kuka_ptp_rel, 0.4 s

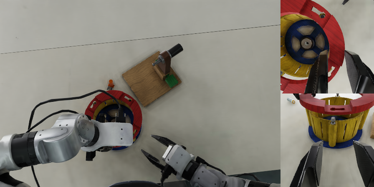R joints -15 -73 72 -35 33 -18 -17, 182 -34 56, 58 77 -26, 80 -60 1, 38. L joints -83 63 -59 -41 -60 74 -40, 191 58 98, -4 -33 -94, -100 8 2, 21. Camera 87 -5 919, 26 -2 -97, -6 -100 0

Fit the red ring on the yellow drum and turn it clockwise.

R: PTP_REL {A1 -0.40, A2 0.44, A3 0.00, A4 0.52, A5 0.22, A6 0.32, A7 0.13}
R: GRIP(38.8)
L: PTP_REL {A1 0.04, A2 0.02, A3 -0.11, A4 -0.08, A5 -0.15, A6 -0.06, A7 0.28}
L: GRIP(0.0)
